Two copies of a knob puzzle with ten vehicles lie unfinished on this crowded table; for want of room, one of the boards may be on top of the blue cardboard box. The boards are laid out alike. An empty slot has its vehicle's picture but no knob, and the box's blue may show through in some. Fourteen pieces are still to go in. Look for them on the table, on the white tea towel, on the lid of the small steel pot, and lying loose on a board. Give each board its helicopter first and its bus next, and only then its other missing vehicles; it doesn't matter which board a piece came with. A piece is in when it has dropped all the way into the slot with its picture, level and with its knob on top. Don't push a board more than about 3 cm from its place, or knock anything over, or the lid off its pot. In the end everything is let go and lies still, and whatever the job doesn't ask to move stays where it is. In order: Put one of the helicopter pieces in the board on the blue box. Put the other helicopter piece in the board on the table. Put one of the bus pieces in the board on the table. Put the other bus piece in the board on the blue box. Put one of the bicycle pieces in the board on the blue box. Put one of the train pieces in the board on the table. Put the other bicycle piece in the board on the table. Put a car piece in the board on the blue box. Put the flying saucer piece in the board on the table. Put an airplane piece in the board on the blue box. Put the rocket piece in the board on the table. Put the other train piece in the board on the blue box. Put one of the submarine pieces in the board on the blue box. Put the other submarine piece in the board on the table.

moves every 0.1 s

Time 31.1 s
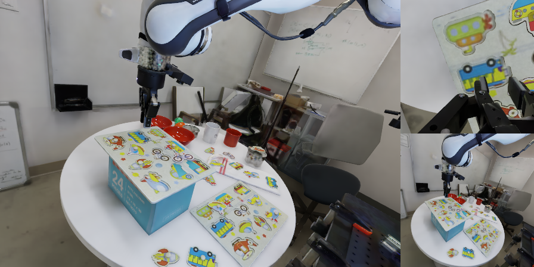C525 R475566389501600501548501412031e574457338

R541492508
R542493509
R546494512499498501500
R537494507
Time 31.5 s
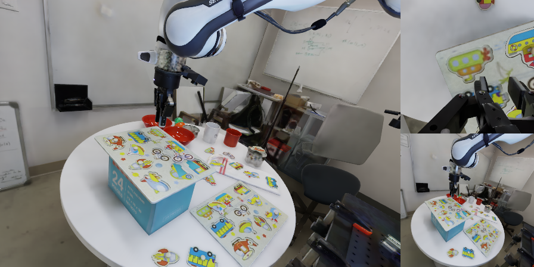C525 R485566395501600501547501412031e579452340

R539494508
R541494508
R545495510499498500500
R536495506
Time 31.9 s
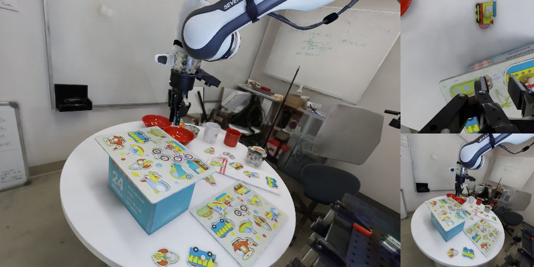C525 R495566401501600501546500411031e584447341

R537495507
R538496507499497501500
R542496510500497501500
R534496506500497501500
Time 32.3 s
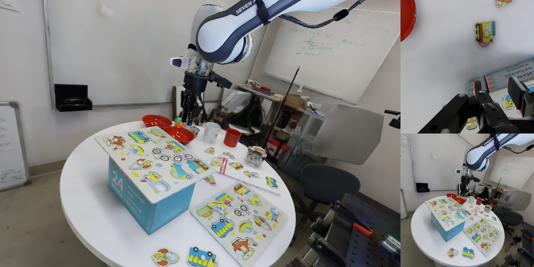C525 R506566407501600501545500411031e589444343

R536496507
R537496507499497501500
R541497510
R533497506
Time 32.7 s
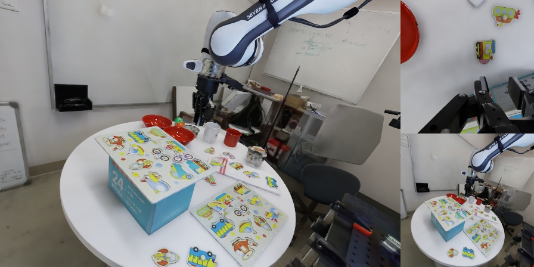C525 R516566413501600501544500410031e593442344

R534497507
R535497507499498501500
R539498510
R531497506
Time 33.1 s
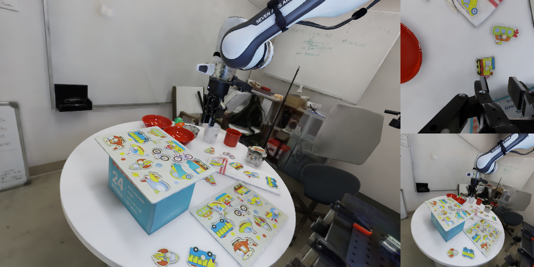C525 R526567418501600501543500410031e597440346

R532497507500497501500
R533498508500497501500
R538498510500497501500
R530498505499497501500
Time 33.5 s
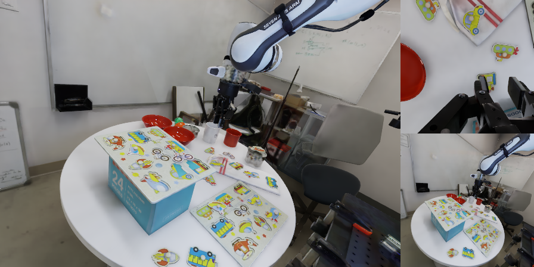C525 R536567424502600501542500409031e601439347

R531499506499497501500
R532499508499497501500
R537500511499497501500
R529499506500497501500
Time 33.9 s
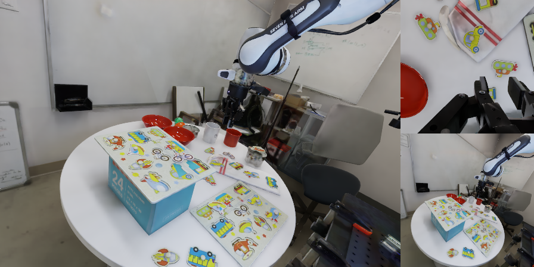C525 R547568430502600501541500409031e605439349

R530500507500497502500
R531501508500497502500
R535501510499497501500
R527500506499497501500
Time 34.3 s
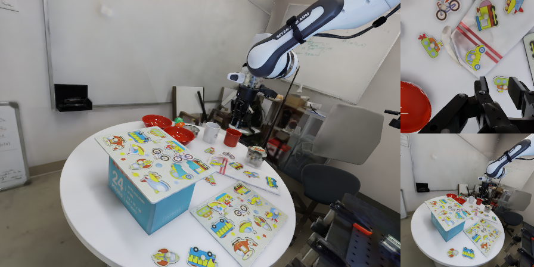C525 R557569435502600501540500409031e609439351

R528501508499497501500
R529504509499497502500
R533506513499497502500
R525506509499497502500
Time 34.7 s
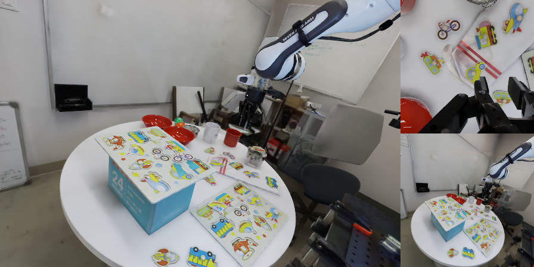C525 R567570440502600501540500408031e612439352

R526509511500497502500
R526511513500497501500
R529514516
R521512512499497502500
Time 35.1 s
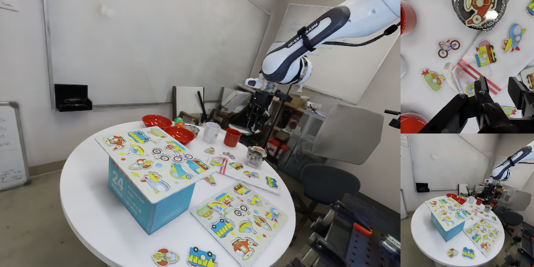C525 R578572445502600501539500408031e616440354

R522514515499498502500
R523516518500498502500
R527518522500497502500
R519515517500497502500
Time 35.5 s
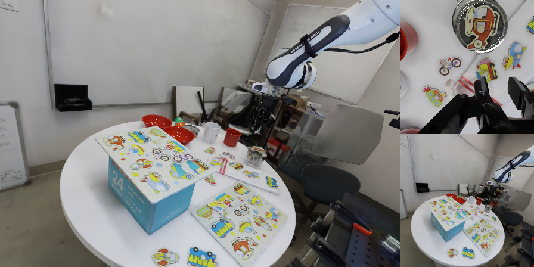C525 R587575450502600501538500407031e619443357

R519520517499497502500
R517522516499497502500
R516524516500497502500
R515523516500497502500
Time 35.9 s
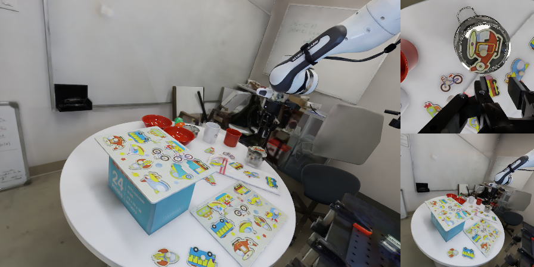C525 R595580454502600501537500407031e621447361

R508518512500497502500
R503517509500497502500
R499516506500497502500
R497516505500497502500
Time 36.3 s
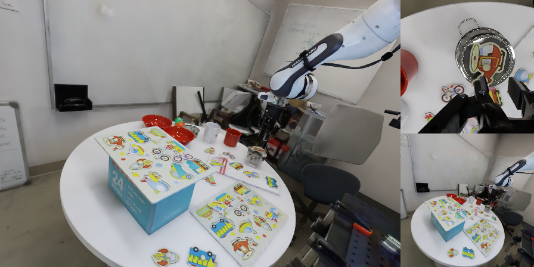C525 R598584456502600501537500407031e622451363

R497516504500497502500
R498515504500497502500
R498514504500497502500
R498513504500498502500
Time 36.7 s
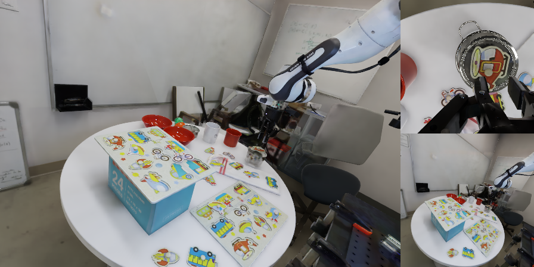C525 R599588457502600501537500407031e622453364

R498513504500498502500
R497511503500497502500
R496508502500497502500
R495506501500497502500
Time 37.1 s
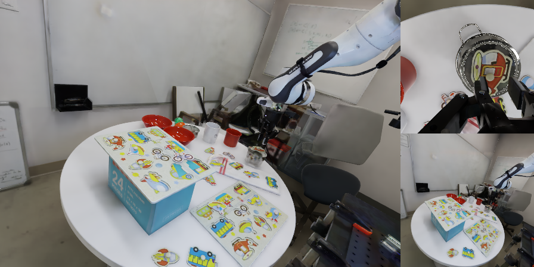C525 R600590457502600501536500407031e622455365

R495504501500497502500
R495503501500497502500
R495503501500497502500
R495503500499498502500
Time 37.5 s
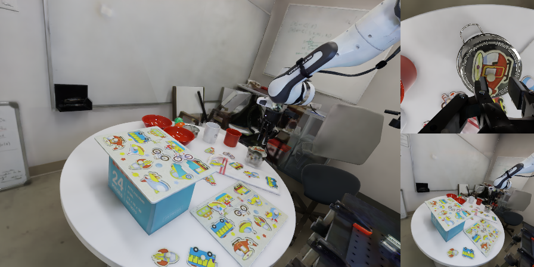C525 R600590458502600501538500407031e622455365

R495503500
R496502500
R498501500
hold
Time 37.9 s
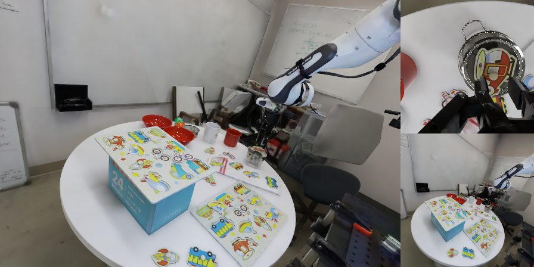C525 R599591458501600501539500408031e623456366

hold
R499499498
R500499498
R500499498
R501499498
R501499498
R501499498
R501499498
hold
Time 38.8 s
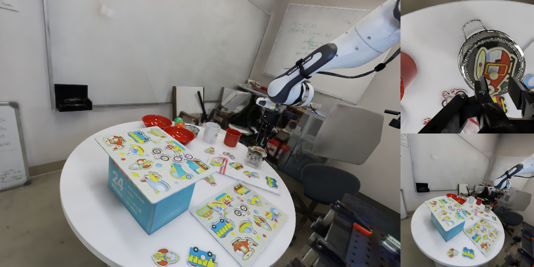C525 R599591458500600500538500408031e623456366

hold
hold
hold
R500504500498500499500
R501509501496500499500
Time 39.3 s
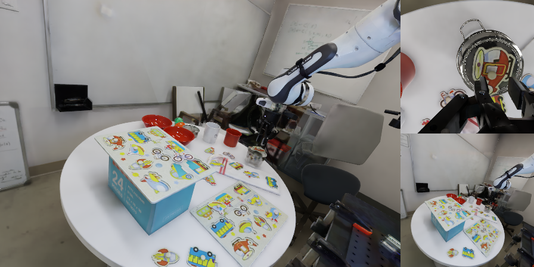C525 R599591457501600499538498408031e623456366

R500510502496500499500
R499514504
R498516504
R498516503
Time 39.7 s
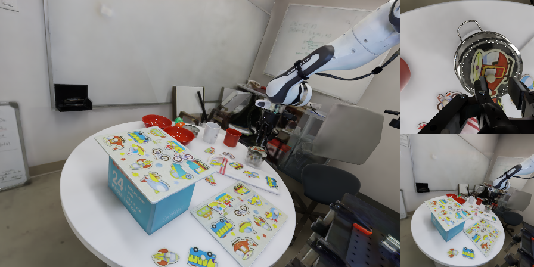C525 R599593457501600496538495408031e623459367

R498515503
R498514503
R498513504
R498511504
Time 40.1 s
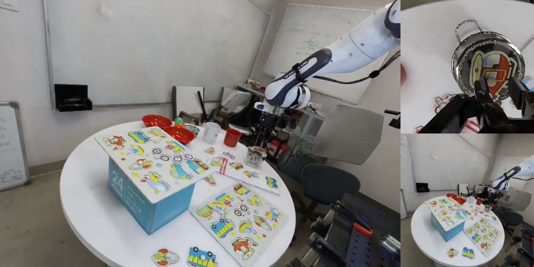C525 R599596457501600495538495408031e623461368

R498508504
R498506504
R499505504
R498505504
R499505504
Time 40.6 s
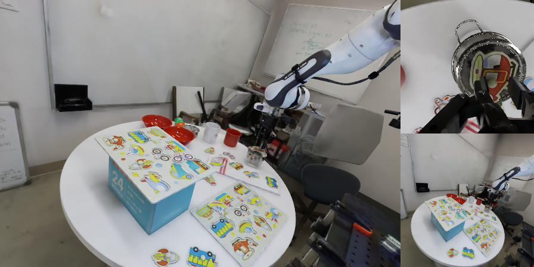C525 R599597457501600495538494408031e623461368

R499504504
R499504504
R499502503
R499501503
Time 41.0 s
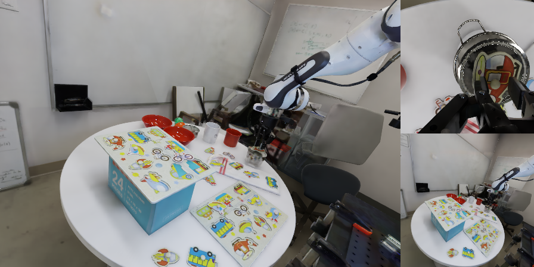C525 R599598457501600495538495408031e623462369

hold
hold
hold
hold
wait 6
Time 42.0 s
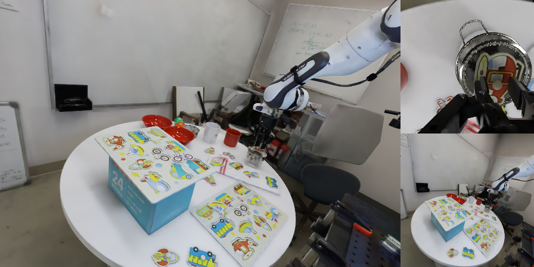C525 R599598458501600496538496408031e622462369

R500500499500500500470
R500500499500500500470
R501500499500500500473
R501500499500500500484
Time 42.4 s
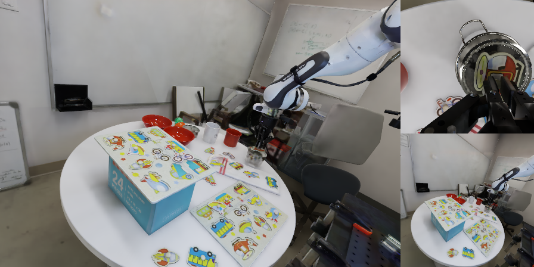C525 R599598458501600496538496408011e622462369

R501500499500500500489
R500500499500500500489
R500500499500500500489
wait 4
R500493499
R500487500
R498476494500503499490
R496465488500507499490
R493464474500513499490
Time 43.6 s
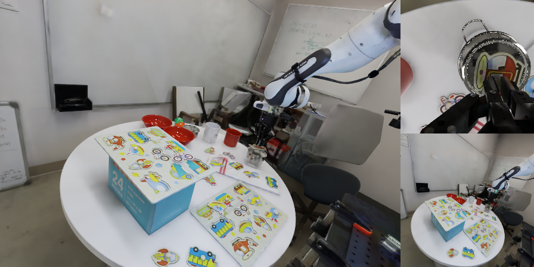C525 R598594458501600497536497407011e622459367

R490467462499518499490
R489474453499523499490
R489481448500526499490
R490486447500528499490
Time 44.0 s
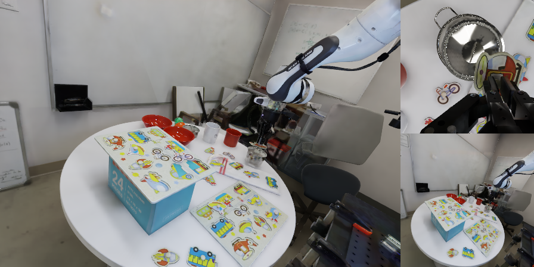C525 R594589448502600497517497401011e619450362

R490488446500529499490
R490490447500530499490
R490490448501530499490
R490491449501530499490
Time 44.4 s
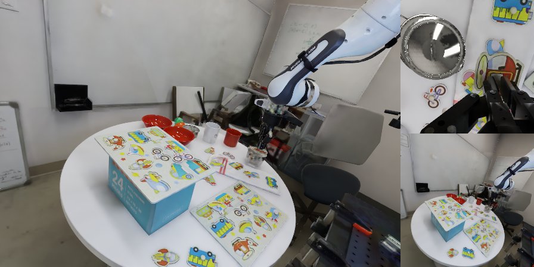C525 R590588435502600497489497401011e615443356

R490491449501529499490
R489492449500529499490
R489493450500529500490
R489494451501530500490
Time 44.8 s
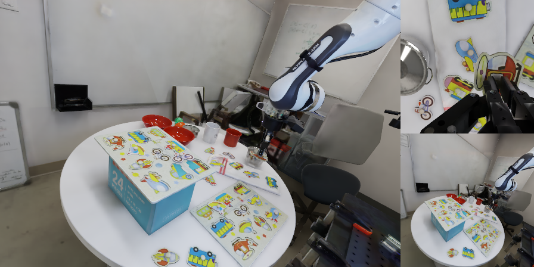C525 R586589421502600497462498408011e611438350

R489494452501530500490
R489495452501529499490
R489495452500529500490
R488496452500529500490
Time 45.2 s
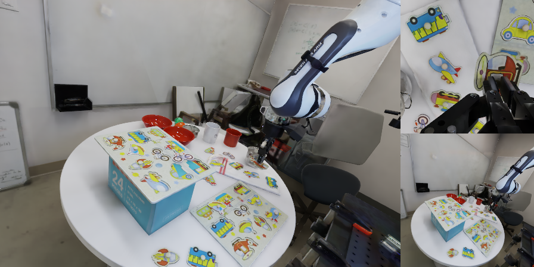C525 R582590408502600497438499422011e607434345

R489496453501529500490
R489496453501529500490
R489497453501529500490
R488497453500529500490
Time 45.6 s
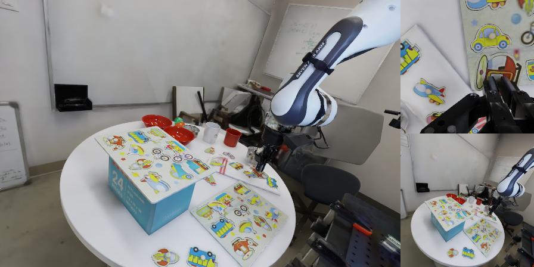C525 R579592395501600498419500442011e602432340

R488498454500529500490
R488498455500529500490
R488499455500529500490
R488500455500529500490
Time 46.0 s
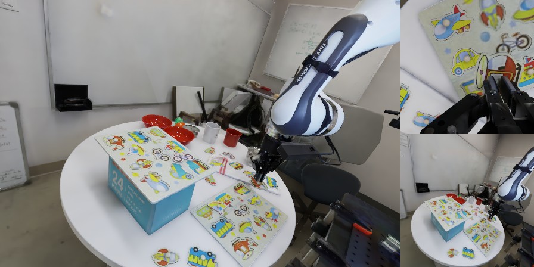C525 R575594382501600498406501467011e598431335

R488500455500529500490
R487501455500529500490
R485502454500529501490
R484504454500529501490
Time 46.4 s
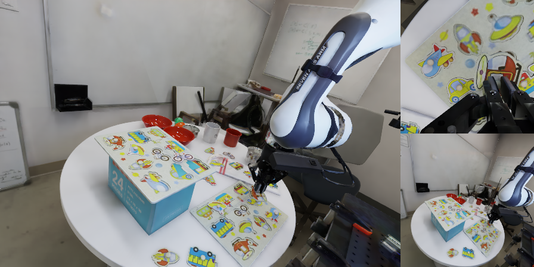C525 R572596370502600499400502494011e593431330

R484505454500529501490
R485508455500529501490
R485510455500529501490
R485514455500529500490
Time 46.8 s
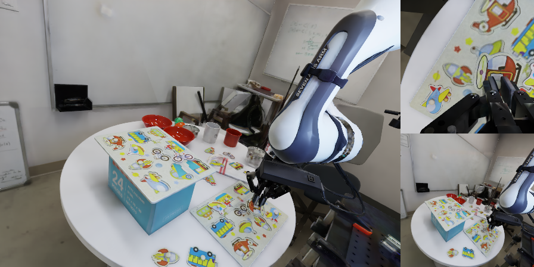C525 R568597358501600500403501522011e589432326

R485517456499528500490
R485522458499528500490
R486524461499527500490
R489520471499521500490
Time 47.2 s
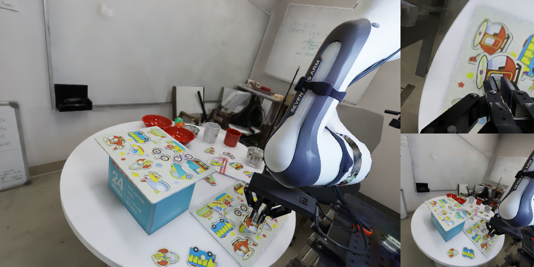C525 R566602346501600501411501546011e584435326

R489522479499518501490
R488523486499516502490
R488523488498515502490
R489523489497514502490
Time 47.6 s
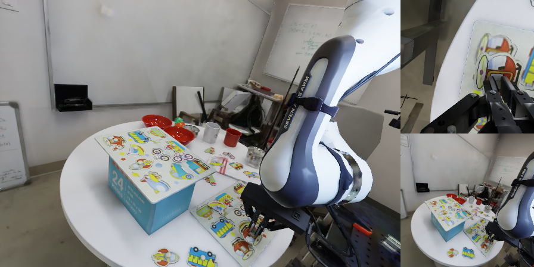C525 R565607342501600502418500557011e581441330

R489518491497511501490
R489516493498510502490
R489514494498508502490
R489513494498508502490
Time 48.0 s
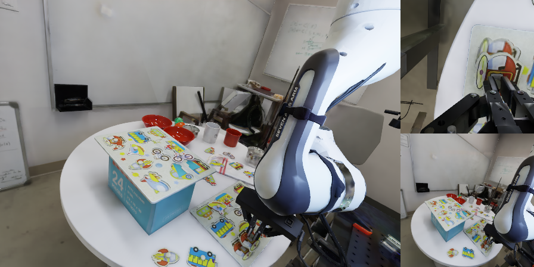C525 R565611341502600502422500562011e579445333

R490514495498508502490
R490514495498508502490
R490512495498507502490
R490509495497506502490
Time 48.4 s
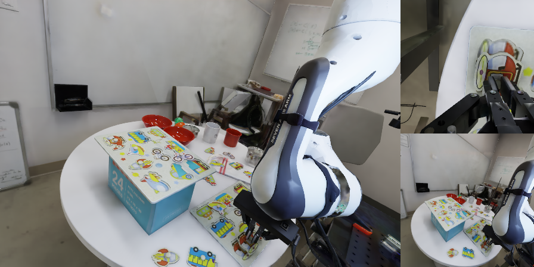C525 R565613341502600502425500566011e578448336

R489506495497505502490
R489504495498504502490
R489503494498504502490
R490503494498503502490
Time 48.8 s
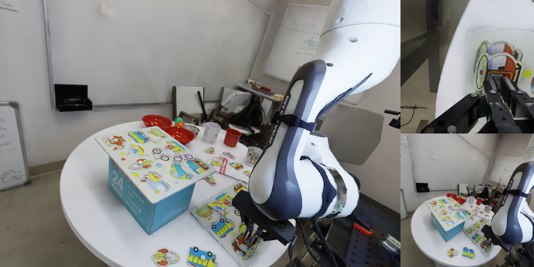C525 R564614341501600501426500567011e578449337

R492503495498503501490
R495502497
R498501499
R499501498
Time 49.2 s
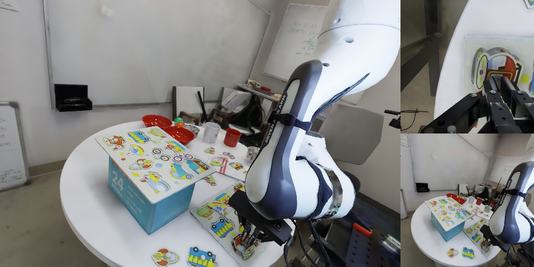C525 R562615340500600501427500569011e578450337

R500500498
R500500498
R500499498
R500499498
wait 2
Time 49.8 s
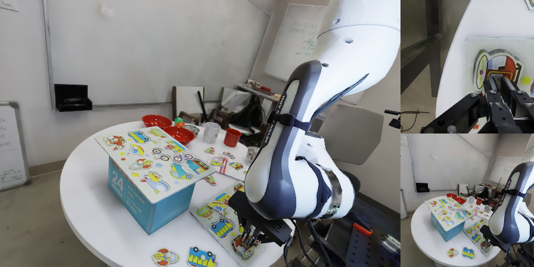C525 R562615340500600500427501569011e578450337

hold
hold
hold
hold
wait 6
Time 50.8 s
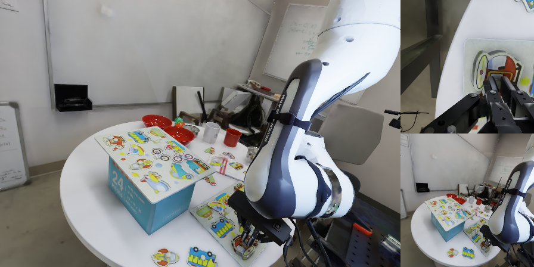C525 R562615340500600500427500569011e578450337

hold
R502500501
R502500501
hold
hold
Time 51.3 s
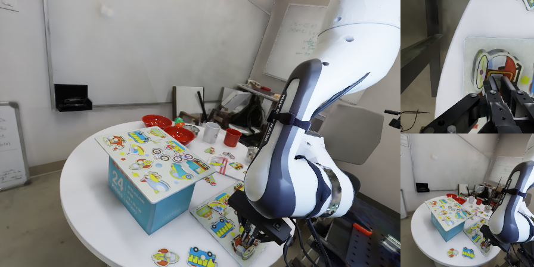C525 R562615340500600500427501569011e578450337

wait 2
R501503499499499499490
R501505498
R501506499
R499506500
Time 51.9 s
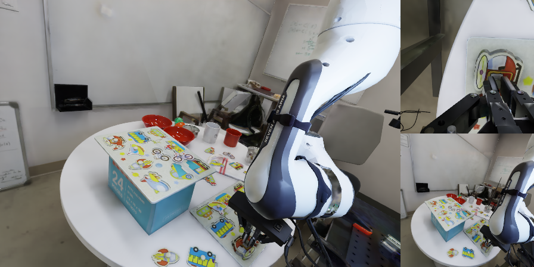C525 R563615339501600499427502568011e577450336

R499506500
R499506501
R499506501
R499507501
R499507500
R499507500
R499508501
R498507501
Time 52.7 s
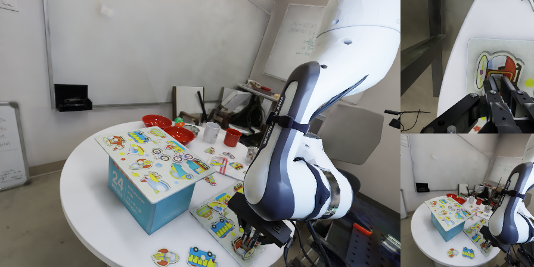C525 R563616339502600498427502568011e577451336

R498506502e497505500
R499504503
R500503502
R500504502
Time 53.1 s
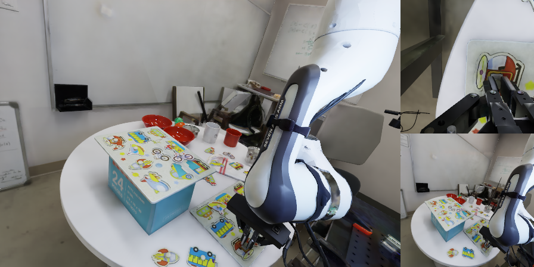C525 R562617339501600498426502568011e577451337

R500503502
R500503502
R500503502
R500503502
R500503502
R500503502
R500503502
R500503502
R501497502
R501491503502500501490
R501491503
R501492503
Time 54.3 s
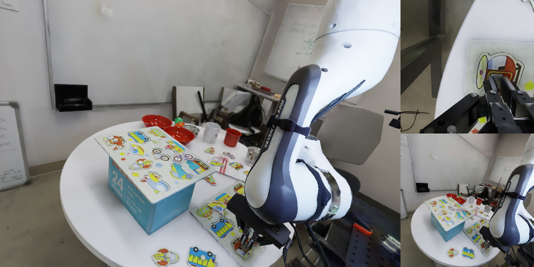C525 R562617339501600498426502567011e577451337

R501494502
R501496502
R501497502
R501497502
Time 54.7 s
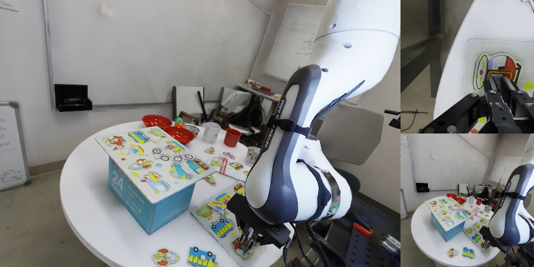C525 R562617339501600498425502567011e577452337

R502498502
R502498502
R502498502
R502498501
R501498501
R502499500
hold
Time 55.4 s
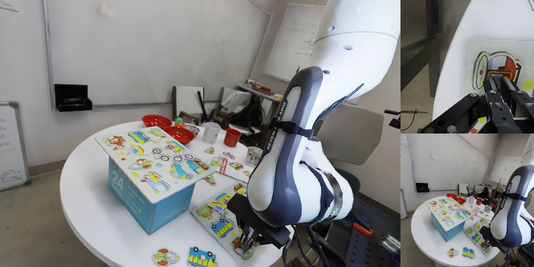C525 R562617340501600499426501567011e577452337

R501500500
hold
R499501500
R499501500
R500502499
hold
